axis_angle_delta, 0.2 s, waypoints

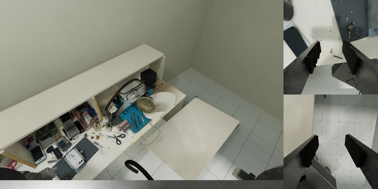R 212 -624 132, 25 -24 -94, -69 -72 0, 46. L 199 582 127, 7 5 -100, 56 -83 0, 37. Base. Camera 62 -1 1114, 66 0 -75, 0 -100 0

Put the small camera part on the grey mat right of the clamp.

right position: 0.0 0.0 0.0; gripper: 4.4
left position: 0.0 0.0 0.0; rotation: -0.52 -0.26 -0.81 0.1; gripper: 3.6
base: 0.0 -0.3 -1.2
